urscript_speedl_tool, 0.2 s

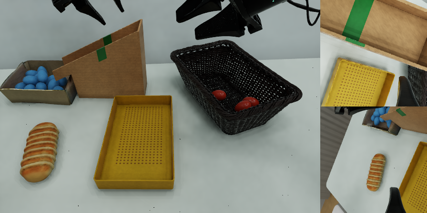R 48 144 358, -79 55 28, 61 70 37, 46. L -107 173 488, 35 87 36, 84 -46 30, 38. Camera 416, -2 66 75, 100 2 0

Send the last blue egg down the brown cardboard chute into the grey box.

speedl(in_tool([0.000, 0.000, 0.000, 0.00, 0.00, 0.00]), a=5) # right
rq_move(138) # right
speedl(in_tool([0.001, -0.003, 0.000, 0.01, 0.02, 0.02]), a=5) # left
rq_move(156) # left
